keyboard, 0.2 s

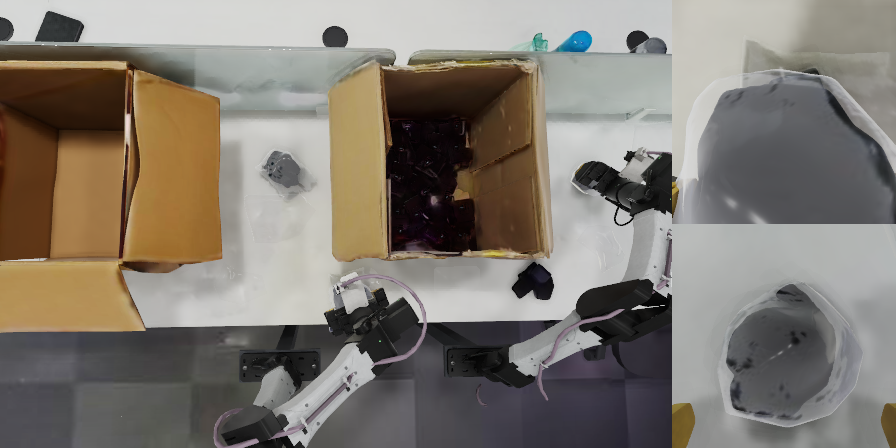R 746 918 184, 23 89 39, 86 0 -50, 93. L 90 911 -126, -11 96 25, 92 0 39, 94. Camera 984, 5 100 8, 100 -5 0

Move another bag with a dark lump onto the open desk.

R> a3 f9 s6 k2 L> r1
